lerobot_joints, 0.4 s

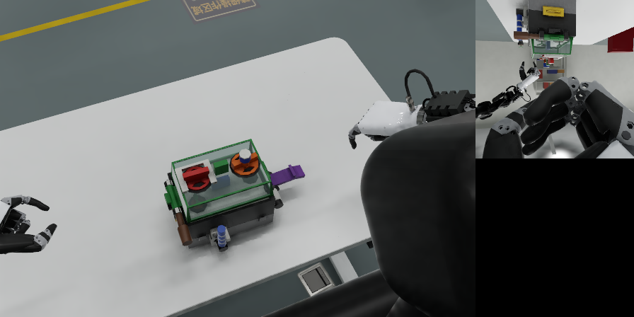R joints 88 -73 -24 104 -93 10 0, 376 -289 164, -15 45 -88, 92 38 4, 55, tips -69 105 189, -74 180 204, -73 119 151, -92 124 140, -112 129 130. L joints -57 70 4 -78 34 -5 -25, 439 322 244, 14 -95 -27, 99 15 0, 32, tips 49 112 185, 52 180 196, 53 126 143, 74 131 135, 94 134 126. Camera -26 173 968, 51 -22 -83, -39 -92 0
{"right_j1.pos": 87.5, "right_j2.pos": -72.8, "right_j3.pos": -24.1, "right_j4.pos": 104.1, "right_j5.pos": -92.6, "right_j6.pos": 9.9, "right_j7.pos": 0.2, "right_grip.pos": 60, "right_thumb_x.pos": -68.6, "right_thumb_y.pos": 105.0, "right_thumb_z.pos": 188.9, "right_index_x.pos": -73.7, "right_index_y.pos": 180.2, "right_index_z.pos": 204.0, "right_middle_x.pos": -72.7, "right_middle_y.pos": 119.1, "right_middle_z.pos": 151.2, "right_ring_x.pos": -92.2, "right_ring_y.pos": 123.7, "right_ring_z.pos": 140.1, "right_little_x.pos": -111.8, "right_little_y.pos": 128.6, "right_little_z.pos": 130.1, "left_j1.pos": -56.9, "left_j2.pos": 69.8, "left_j3.pos": 4.1, "left_j4.pos": -77.6, "left_j5.pos": 34.1, "left_j6.pos": -4.5, "left_j7.pos": -25.2, "left_grip.pos": 35, "left_thumb_x.pos": 48.7, "left_thumb_y.pos": 112.0, "left_thumb_z.pos": 185.0, "left_index_x.pos": 52.2, "left_index_y.pos": 180.2, "left_index_z.pos": 195.5, "left_middle_x.pos": 53.1, "left_middle_y.pos": 126.2, "left_middle_z.pos": 143.4, "left_ring_x.pos": 74.0, "left_ring_y.pos": 130.9, "left_ring_z.pos": 134.9, "left_little_x.pos": 94.4, "left_little_y.pos": 134.4, "left_little_z.pos": 126.3}

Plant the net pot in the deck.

{"right_j1.pos": 82.4, "right_j2.pos": -77.1, "right_j3.pos": -27.0, "right_j4.pos": 97.3, "right_j5.pos": -92.7, "right_j6.pos": 2.9, "right_j7.pos": 9.1, "right_grip.pos": 66, "right_thumb_x.pos": -68.6, "right_thumb_y.pos": 105.2, "right_thumb_z.pos": 188.9, "right_index_x.pos": -73.8, "right_index_y.pos": 179.9, "right_index_z.pos": 204.1, "right_middle_x.pos": -72.7, "right_middle_y.pos": 119.1, "right_middle_z.pos": 151.2, "right_ring_x.pos": -92.2, "right_ring_y.pos": 123.7, "right_ring_z.pos": 140.1, "right_little_x.pos": -111.8, "right_little_y.pos": 128.6, "right_little_z.pos": 130.0, "left_j1.pos": -56.9, "left_j2.pos": 69.8, "left_j3.pos": 4.1, "left_j4.pos": -77.6, "left_j5.pos": 34.1, "left_j6.pos": -4.5, "left_j7.pos": -25.2, "left_grip.pos": 39, "left_thumb_x.pos": 48.9, "left_thumb_y.pos": 112.8, "left_thumb_z.pos": 184.9, "left_index_x.pos": 52.2, "left_index_y.pos": 179.9, "left_index_z.pos": 195.5, "left_middle_x.pos": 53.1, "left_middle_y.pos": 126.2, "left_middle_z.pos": 143.4, "left_ring_x.pos": 74.0, "left_ring_y.pos": 130.9, "left_ring_z.pos": 134.9, "left_little_x.pos": 94.4, "left_little_y.pos": 134.4, "left_little_z.pos": 126.3}
